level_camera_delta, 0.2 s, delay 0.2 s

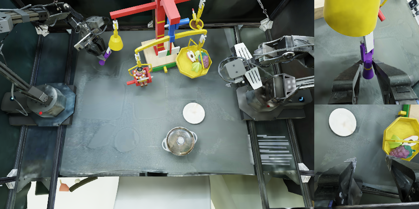R 245 609 291, -42 91 4, -37 -21 90, 52. L -237 710 438, 58 64 -51, -30 -42 -86, 14. Camera 828, 0 96 29, 100 0 0

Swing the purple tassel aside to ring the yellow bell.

R500500500500500500499 L492493503499500507486
